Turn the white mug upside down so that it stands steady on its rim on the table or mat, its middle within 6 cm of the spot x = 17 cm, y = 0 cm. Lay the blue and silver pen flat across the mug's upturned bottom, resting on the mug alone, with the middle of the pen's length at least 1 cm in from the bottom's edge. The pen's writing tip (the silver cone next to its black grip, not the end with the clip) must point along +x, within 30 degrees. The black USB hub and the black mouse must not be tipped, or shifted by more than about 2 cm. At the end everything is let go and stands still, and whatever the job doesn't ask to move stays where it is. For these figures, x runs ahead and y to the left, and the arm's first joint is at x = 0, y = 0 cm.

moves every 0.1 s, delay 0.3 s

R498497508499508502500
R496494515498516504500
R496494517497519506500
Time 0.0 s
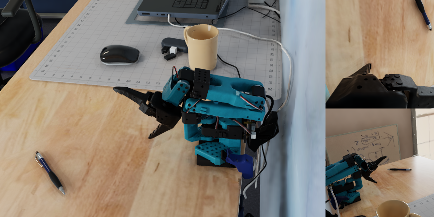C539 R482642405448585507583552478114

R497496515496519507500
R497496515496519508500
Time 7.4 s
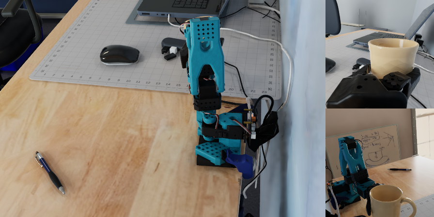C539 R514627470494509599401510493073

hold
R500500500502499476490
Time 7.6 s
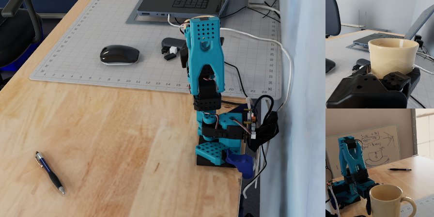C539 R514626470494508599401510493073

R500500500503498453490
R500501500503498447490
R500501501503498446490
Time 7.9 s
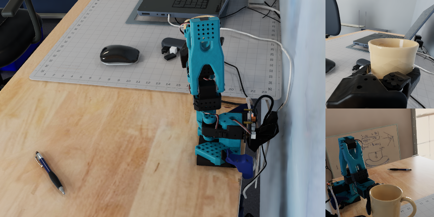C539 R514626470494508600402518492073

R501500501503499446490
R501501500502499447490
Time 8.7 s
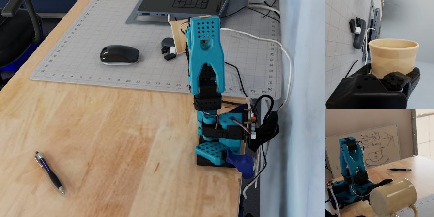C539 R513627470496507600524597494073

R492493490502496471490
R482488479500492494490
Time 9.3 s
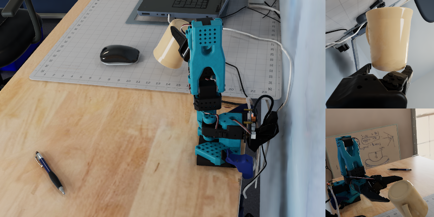C539 R510620467493498600586551507051

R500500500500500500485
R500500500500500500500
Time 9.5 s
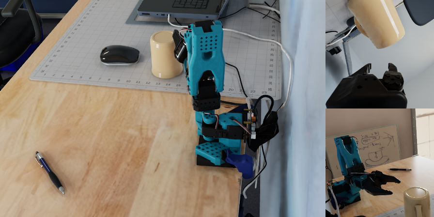C539 R506619464487498599586550512030

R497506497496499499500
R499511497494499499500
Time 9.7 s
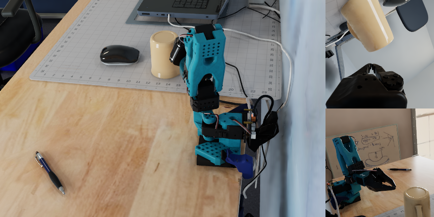C539 R501618461478499598586548520000

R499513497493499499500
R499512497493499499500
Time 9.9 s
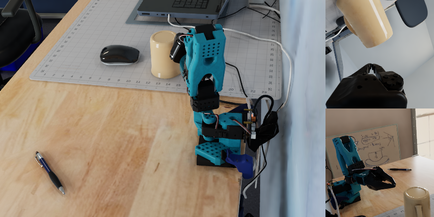C539 R502616462479494598585548521000

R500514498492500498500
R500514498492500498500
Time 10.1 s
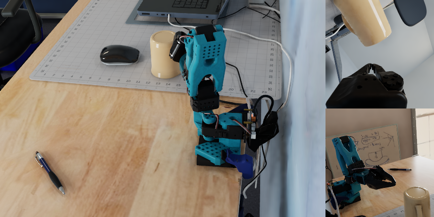C539 R501615462479493597585547522000

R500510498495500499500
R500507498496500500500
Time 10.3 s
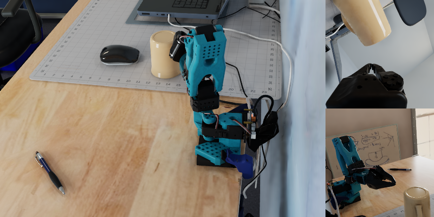C539 R501615462479493598585547522000

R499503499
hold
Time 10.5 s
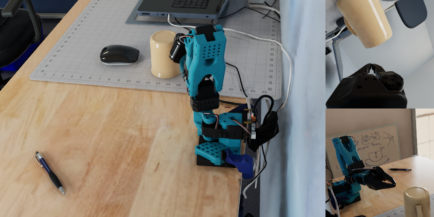C539 R501617462479497598586547520000

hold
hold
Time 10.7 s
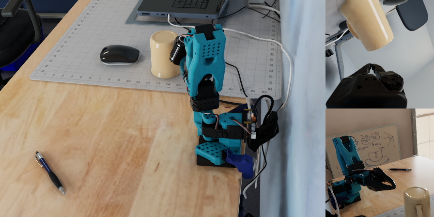C539 R501618461478499598586547519000

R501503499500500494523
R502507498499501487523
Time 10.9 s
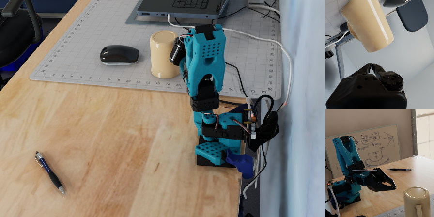C539 R501619461478500598586547519000

R504513498498501485540
R506517498498502485527
R506521500496502485539
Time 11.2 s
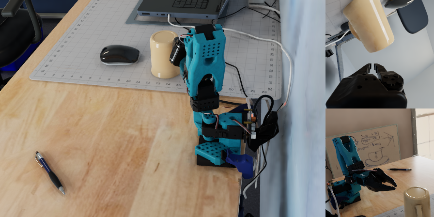C539 R501619461478502598588542519011

R507522502495502485527
R506521505497501486539
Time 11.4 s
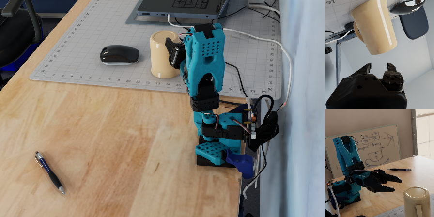C539 R501622460478504598593533519035

R504517507499501488526
R503511506499501493516
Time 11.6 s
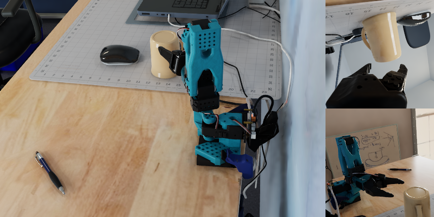C539 R503627460480511597596523517058

R501507507500500495513
R501508508500500494510
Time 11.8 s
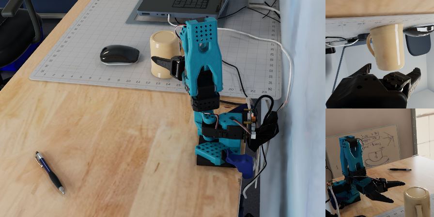C539 R503630460481514597597515516074

R501508508500500495507
R501505506500500497500
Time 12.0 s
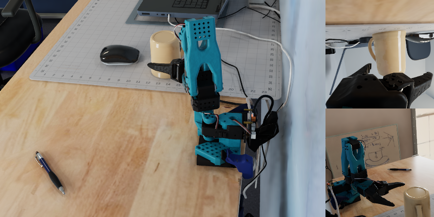C539 R503633462482517597598509516091

R500504506501500498500
R499504507501500498500
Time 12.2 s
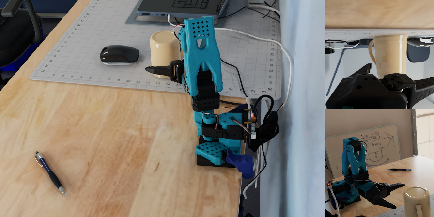C539 R503635463482518597598505517098

R499504507501500498500
R499503507501500498500
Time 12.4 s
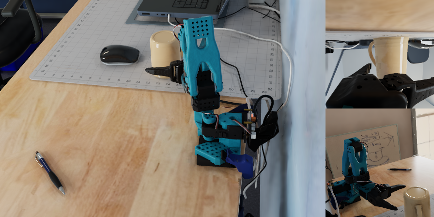C539 R503636464482518597598504517099

R500503505
R500502503
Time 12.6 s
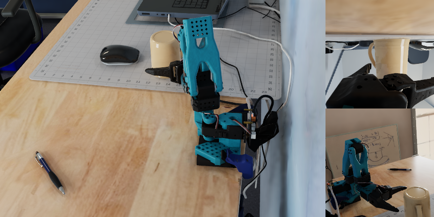C539 R503636465482517597598503517099

hold
hold
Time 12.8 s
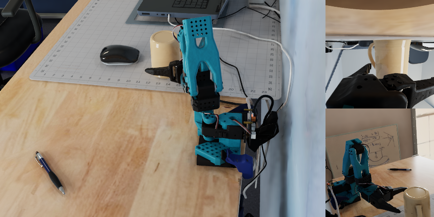C539 R503637466482517597598502518099

hold
hold
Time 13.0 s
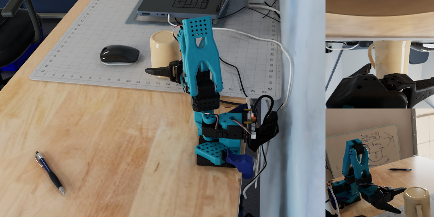C539 R503637467482517597598502518099

hold
hold
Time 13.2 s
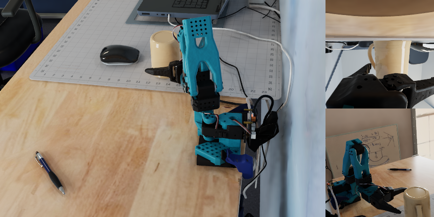C539 R503637467482517597598502518099

hold
R500498508504500500500
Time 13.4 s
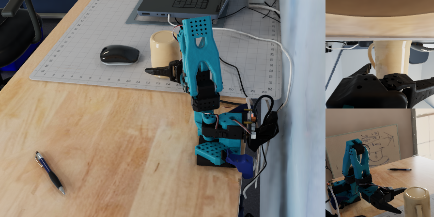C539 R503637467482517597598501518099

R500495515509501500500
R498494516507500500500
R496494515503500501500
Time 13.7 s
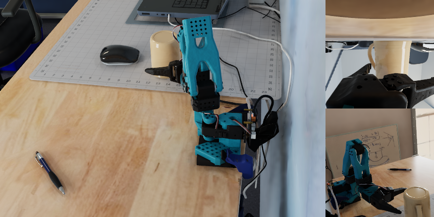C539 R503637467482516597598501518099

R495496512501499501494
R494497508501498500494
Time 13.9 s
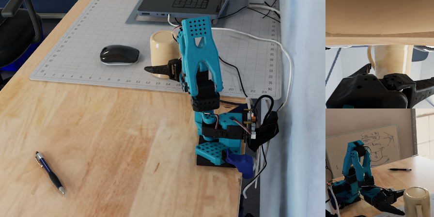C539 R502636471482511598598500518099

R494498504501498500482
R493498502501498501485
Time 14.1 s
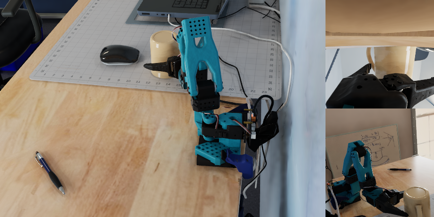C539 R502636473482511598598500518098

R496498501501499500460
R498499500501499500460
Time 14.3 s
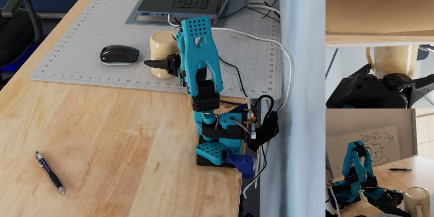C539 R501636475482511598598500518092

R499499500501500500460
R499499500500500501460
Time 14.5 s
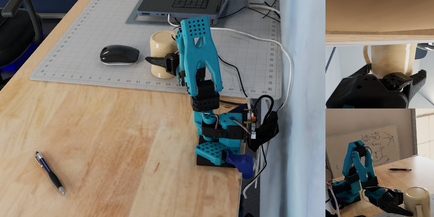C539 R500635475480510598598500520077

R500499500500500500460
R500493500
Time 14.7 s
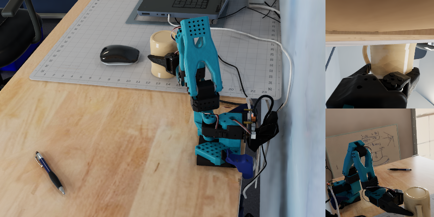C539 R500635475480510598598500520072

R499487500
R498482497501499501490
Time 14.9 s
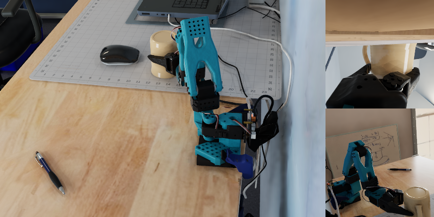C539 R500635475480510598598500520072

R497477494
R496480497504498501490
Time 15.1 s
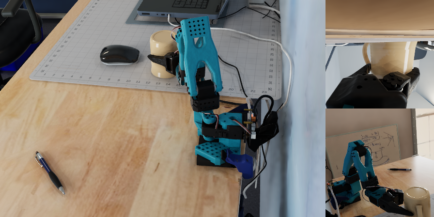C539 R500635475480512597598500520072

R498483501506499502490
R499487502505500502490
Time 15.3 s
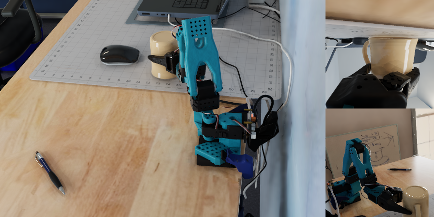C539 R500635473480517596598500521072

R499487503506500502490
R499487503506500501490
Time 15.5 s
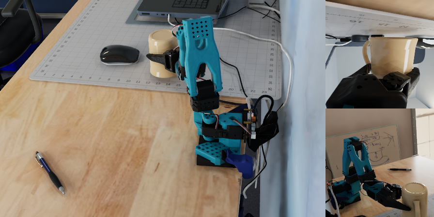C539 R499633472479518596598500521072

R499486503506500502490
R499489503505500501490
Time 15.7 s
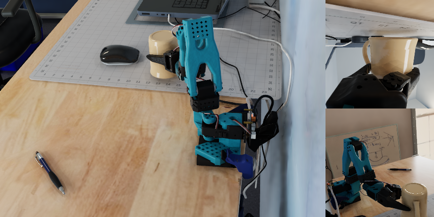C539 R499634472479518596598500521072

R500494501503500500490
R500497501
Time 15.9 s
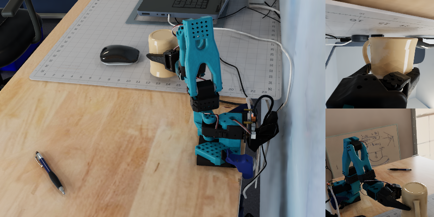C539 R499633472479517596598500521072

R500497501
R500497501
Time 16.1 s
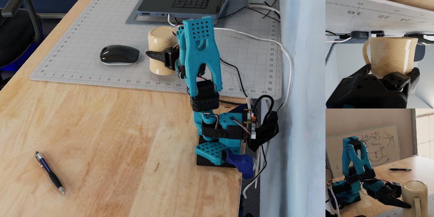C539 R499631473479515597598500521072

R500498501
hold
hold
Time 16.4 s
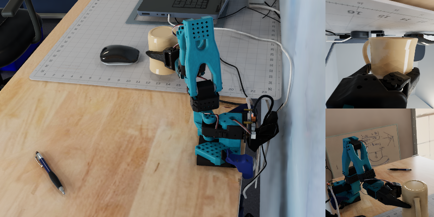C539 R499631473479514597598500521072

hold
R498495492499499500490
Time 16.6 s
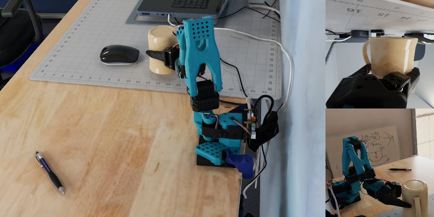C539 R499631473479514597598500521072

R496489484498497500490
R488491475497493499490
R482497470495490499490
R487501479495492499490
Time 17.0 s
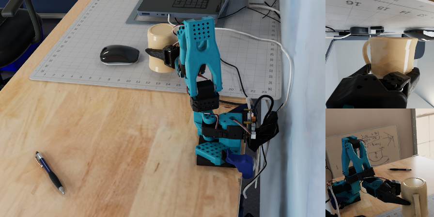C539 R498628471478512597597500523072

R487502481496492498490
R481503475495488498490
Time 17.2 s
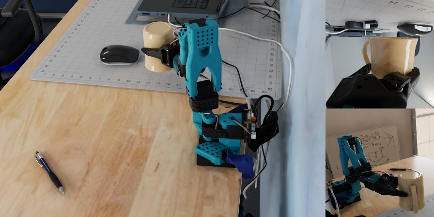C539 R497625468474512596597500526072

R479503475495487498490
R482505476495488498490
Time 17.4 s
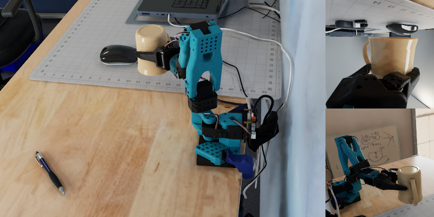C539 R492624462466514593594500535072

R480506473495486497490
R483506477496487497490
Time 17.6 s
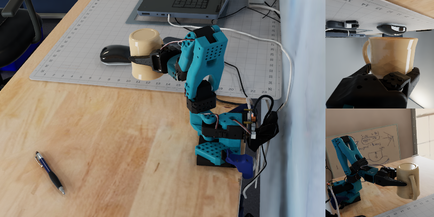C539 R487624457457516589590500543072

R485505477496488497490
R483506472495485497490
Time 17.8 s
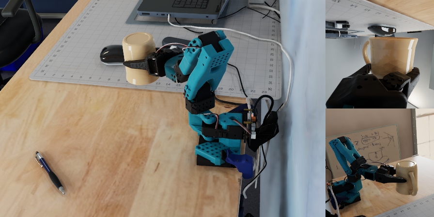C539 R484624452449518584586500551072

R486505477496488498490
R488506478497488496490
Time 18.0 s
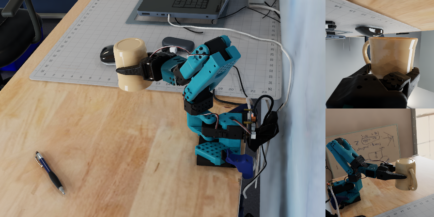C539 R480624448442519579580500559072

R485507472496484496490
R488507478496488497490
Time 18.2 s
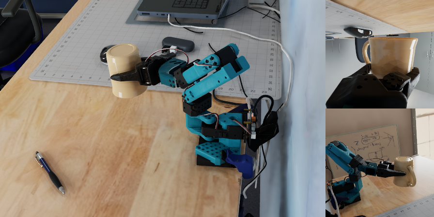C539 R476624442434521572573500568072

R490508480497489496490
R487510472497484495490
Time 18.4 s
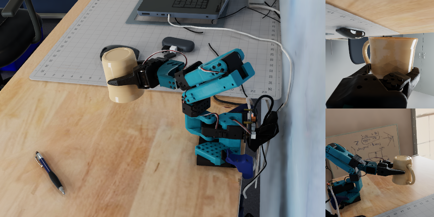C539 R473624438428523565567500574072

R490509478497488496490
R493510481497490495490
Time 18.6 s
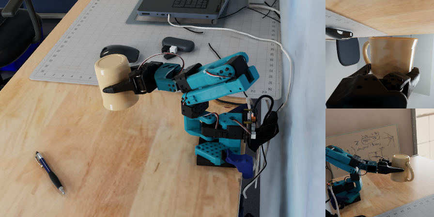C539 R470624433422524558560500580072

R492512477497488495490
R494512479497489495490
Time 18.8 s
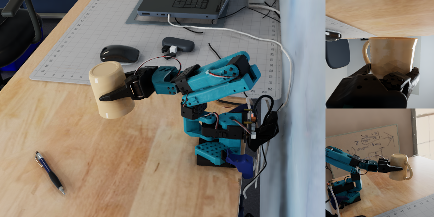C539 R468625429418526551552500585072

R498513486497493494490
R498515486497493493490
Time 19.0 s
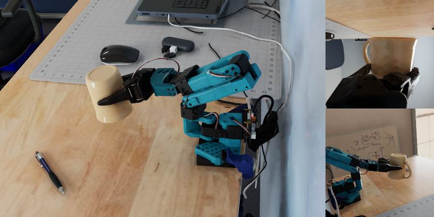C539 R466625426415526546547500588072

R498515487497494494490
R500514492498496496490
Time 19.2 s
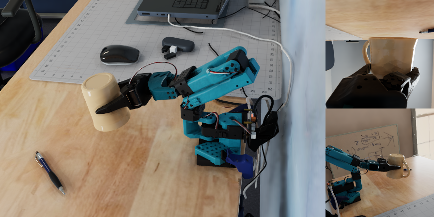C539 R464627420411529536538500593072

R501514495499498496490
R501514496499499496490
